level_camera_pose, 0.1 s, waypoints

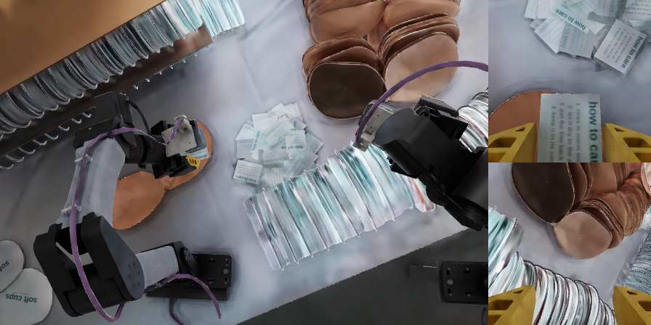R 148 677 205, -3 75 66, 41 -59 69, 49. L -265 843 221, 53 83 17, 27 2 -96, 42. Camera 932, -17 96 22, 98 18 0
R537669301497575566541441569049 L434711305553583517527502404042

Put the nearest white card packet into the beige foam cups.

R537669301496575566541441569050 L423713306542587526552501414037
